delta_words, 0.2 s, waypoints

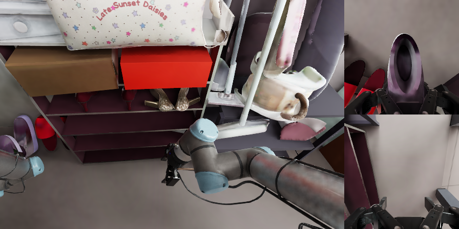R 6 706 284, -37 93 -3, 7 0 -100, 87. L -760 915 398, -26 88 39, -82 1 -58, 74. Camera 1134, 4 77 63, 100 -6 0

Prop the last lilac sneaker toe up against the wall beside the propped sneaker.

R right 0 tipaway 0 open 1 L left 111 down 16 away 33 tipaway 11 cw 11 tipleft 7 close 41
